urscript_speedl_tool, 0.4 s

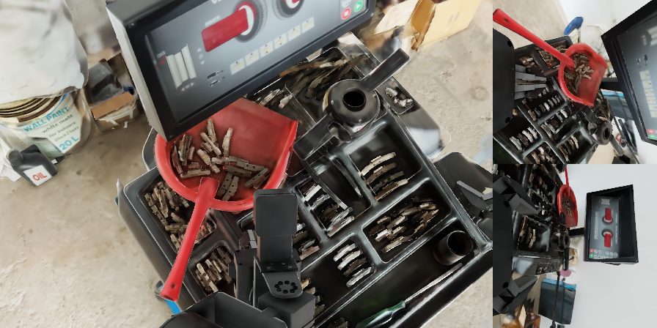R 339 657 324, -68 26 68, 71 -1 71, 107. L 23 688 202, -11 74 66, 99 8 8, 8. Camera 809, 1 90 43, 100 -1 0

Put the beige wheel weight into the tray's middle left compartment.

speedl(in_tool([0.000, 0.000, 0.000, 0.00, 0.00, 0.00]), a=5) # right
rq_move(0) # right
speedl(in_tool([-0.173, -0.027, 0.065, -0.74, 0.02, 0.64]), a=5) # left
rq_move(255) # left
